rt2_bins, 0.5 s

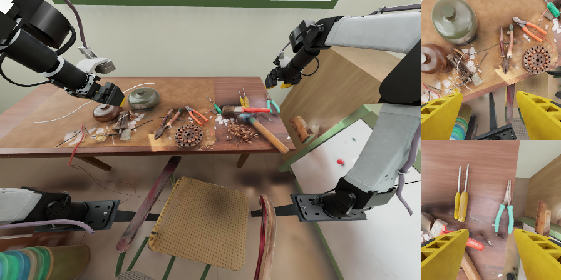R 503 -341 135, 39 6 -92, 12 -99 -1, 69. L 312 315 206, 33 -15 -93, -33 -94 3, 84. Camera -22 -3 459, 56 -3 -83, -3 -100 1

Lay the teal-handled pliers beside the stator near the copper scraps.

0 143 101 93 125 135 110 66 128 128 128 128 128 128 24
